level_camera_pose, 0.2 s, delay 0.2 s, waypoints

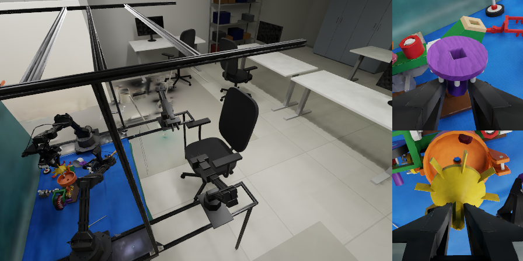R -830 890 756, -1 100 2, -1 -2 100, 9. L -780 1052 882, -97 21 -10, -4 27 96, 18. Camera 1182, 0 63 77, 100 0 0
R293723439499600502499498600009 L305763470403521490496527596018

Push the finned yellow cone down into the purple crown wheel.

R293722439499600501499499600000 L306764462409521465466512593000
